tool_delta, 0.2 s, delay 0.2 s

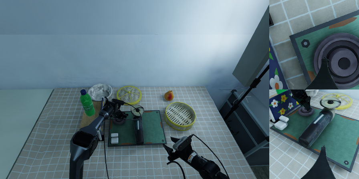R 189 719 325, -54 43 72, 80 -1 60, 54. L -104 854 575, 10 94 32, 95 1 -32, 55. Camera 925, 1 71 71, 100 -1 0

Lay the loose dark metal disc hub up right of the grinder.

R500500500500500500501 L497501516500500500499
